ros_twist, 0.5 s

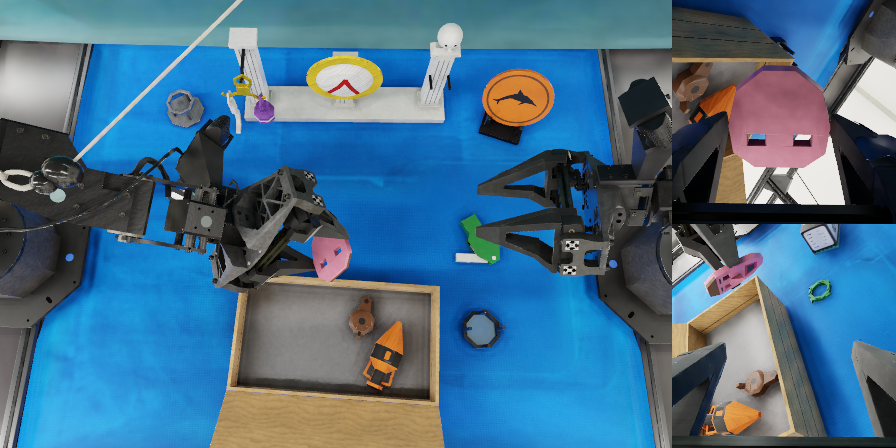R 23 -161 211, 7 94 -33, 81 -25 -53, 69. L -16 18 179, 2 -75 -66, 43 -59 68, 55. Camera -137 -2 687, 28 1 -96, 2 -100 -1

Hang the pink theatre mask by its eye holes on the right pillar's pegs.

right_twist: {linear: {x: 0.018, y: 0.068, z: 0.033}, angular: {x: 0.16, y: -1.19, z: 0.32}}
right_gripper: {position: 0.070}
left_twist: {linear: {x: 0.125, y: -0.018, z: 0.062}, angular: {x: -1.03, y: 0.16, z: 0.06}}
left_gripper: {position: 0.014}
